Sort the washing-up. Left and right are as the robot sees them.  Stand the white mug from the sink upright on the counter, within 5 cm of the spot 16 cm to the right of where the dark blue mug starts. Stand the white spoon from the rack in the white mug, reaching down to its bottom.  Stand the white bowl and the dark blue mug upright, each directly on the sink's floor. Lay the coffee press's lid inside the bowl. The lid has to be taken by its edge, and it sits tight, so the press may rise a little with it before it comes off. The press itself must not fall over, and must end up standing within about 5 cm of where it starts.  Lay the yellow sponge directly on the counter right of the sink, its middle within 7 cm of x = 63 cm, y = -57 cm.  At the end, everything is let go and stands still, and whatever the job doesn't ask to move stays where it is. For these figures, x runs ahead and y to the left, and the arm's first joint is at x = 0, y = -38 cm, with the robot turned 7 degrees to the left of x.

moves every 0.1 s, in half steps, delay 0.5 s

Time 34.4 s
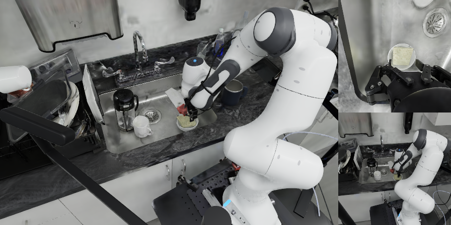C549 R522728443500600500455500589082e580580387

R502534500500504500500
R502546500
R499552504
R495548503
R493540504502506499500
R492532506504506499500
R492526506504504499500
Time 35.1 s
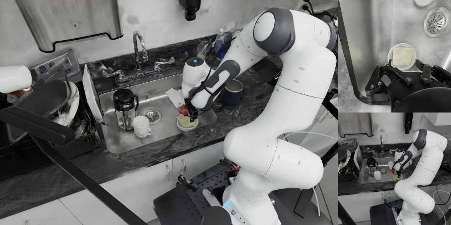C549 R523730443500600499455501589082e580581389

R494524507504504499500
R497524505
R497520503
R498514501
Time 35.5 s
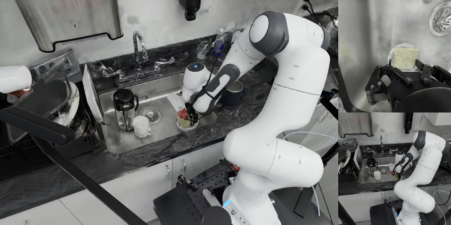C549 R523737442499600498456502590082e579585393

R498508501
R498506501
R498504500505504497460
R498504500505504497460
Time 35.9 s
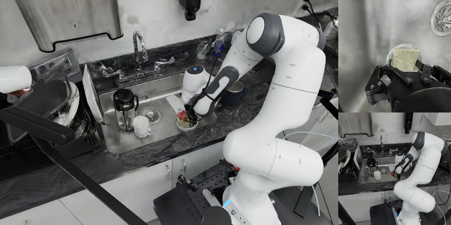C549 R523740443499600499456501590082e579587395

R498502500502504499460
R502502499500502498460
R502502499500502498460
R502502499500502498460
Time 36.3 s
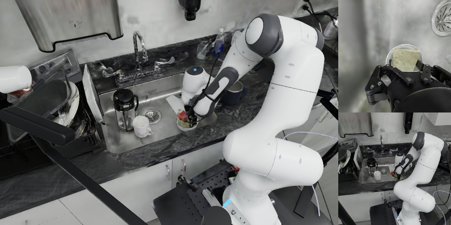C549 R522740443499600499456501590082e579588396

hold
hold
hold
hold
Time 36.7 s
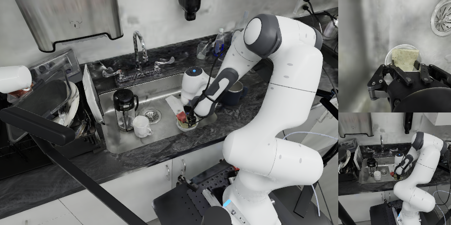C549 R522741443499600500457500590067e578588396

hold
hold
hold
hold
